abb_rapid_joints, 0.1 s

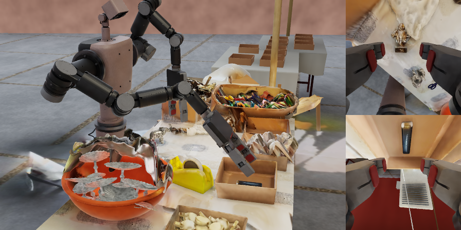R joints -35 105 -136 45 1 -62 43, 759 -228 105, 68 5 -73, -7 100 0, 106. L joints 124 -106 -86 -101 -21 -44 140, 281 246 90, 4 1 -100, 74 -67 3, 106. Camera 951 -1677 846, -32 88 -34, 94 34 0
T_ROB_R: MoveAbsJ [-34.8,104.8,-135.9,45.1,0.7,-62.3,43.1], vmax, fine, tool0;
T_ROB_R: g_MoveTo 105.7;
T_ROB_L: MoveAbsJ [123.9,-105.6,-85.6,-100.8,-21.3,-44.5,139.6], vmax, fine, tool0;
T_ROB_L: g_MoveTo 105.9;

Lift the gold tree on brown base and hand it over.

T_ROB_R: g_MoveTo 105.8;
T_ROB_L: MoveAbsJ [127.5,-107.3,-87.0,-99.4,-21.9,-44.4,137.7], vmax, fine, tool0;
T_ROB_L: g_MoveTo 106.0;
